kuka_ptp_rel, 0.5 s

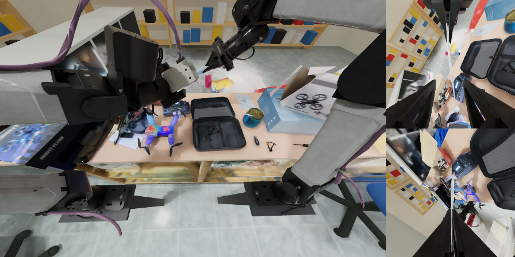R joints 18 112 107 -61 -44 65, 392 -61 249, 7 76 -65, -58 -50 -64, 2. L joints -50 75 48 2 -22 37, 309 36 245, 82 -41 -39, -56 -49 -67, 49. Camera -21 -3 458, 57 -2 -82, -2 -100 1

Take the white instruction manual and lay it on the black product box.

R: PTP_REL {A1 -0.05, A2 -0.10, A3 -0.20, A4 0.00, A5 -0.04, A6 -0.13}
R: GRIP(0.0)
L: PTP_REL {A1 -0.07, A2 -0.04, A3 0.06, A4 0.26, A5 -0.22, A6 0.17}
L: GRIP(50.3)
